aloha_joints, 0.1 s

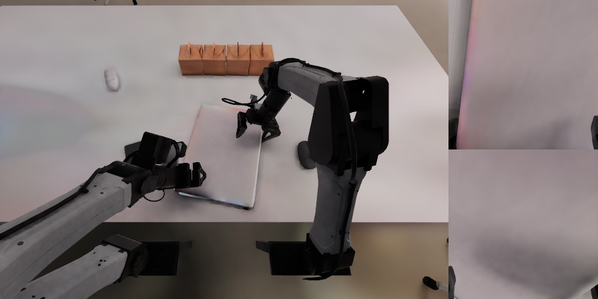R joints 11 132 102 -73 -24 4, 371 -94 33, -27 36 -89, 2 -93 -38, 98. L joints -17 74 28 -22 16 -23, 223 112 33, 26 -38 -89, -1 -92 39, 98. Camera 59 2 583, 43 0 -90, 0 -100 0
[-0.299, 1.285, 0.487, -0.387, 0.285, -0.399, 1.00, 0.185, 2.308, 1.785, -1.270, -0.412, 0.062, 1.00]

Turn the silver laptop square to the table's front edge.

[-0.469, 1.179, 0.455, -0.309, 0.222, -0.775, 1.00, 0.245, 2.377, 1.921, -1.298, -0.493, -0.126, 1.00]
